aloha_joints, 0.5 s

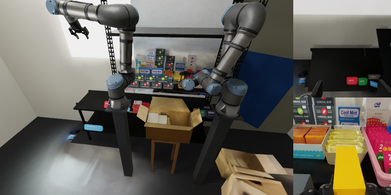R joints 16 -96 -153 -50 28 123, 301 -103 68, 91 1 -41, 1 -100 0, 39. L joints -17 -83 -91 -90 63 72, 382 770 413, 47 -4 -88, -3 -100 3, 87. Camera -798 95 629, 83 9 -56, 10 -99 0
[-0.290, -1.448, -1.580, -1.567, 1.091, 1.261, 0.99, 0.272, -1.672, -2.678, -0.879, 0.495, 2.140, 0.44]

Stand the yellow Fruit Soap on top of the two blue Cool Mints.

[-0.290, -1.448, -1.580, -1.567, 1.091, 1.261, 1.00, 0.146, -1.482, -2.687, 0.001, 0.517, 1.043, 0.00]
